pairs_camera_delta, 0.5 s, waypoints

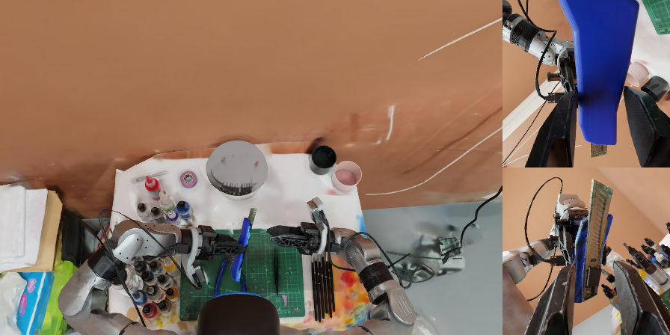R 46 142 937, -96 -14 -24, -18 -31 93, 26. L -26 162 925, 89 14 43, -39 -27 88, 32. Camera 1121, 0 -39 -92

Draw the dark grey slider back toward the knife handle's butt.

R: position x=+19 y=-25 z=-18 rotation rx=+0.2 ry=-1.3 rz=+1.5 grip=+1 | L: position x=+4 y=+3 z=+2 rotation rx=-2.3 ry=-6.3 rz=-0.4 grip=-32
